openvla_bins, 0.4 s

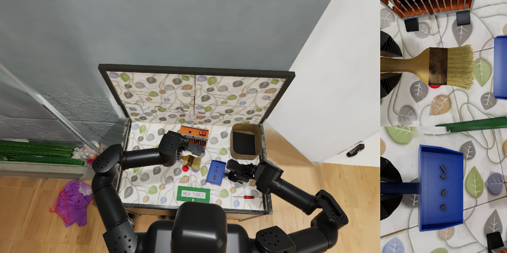R 232 279 1233, -36 31 88, 30 -85 42, 18. L -62 160 1204, -1 45 89, -31 85 -43, 24. Camera 1262, 0 -44 -90

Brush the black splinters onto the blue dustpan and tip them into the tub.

130 125 121 136 106 138 0 109 119 134 128 131 126 0
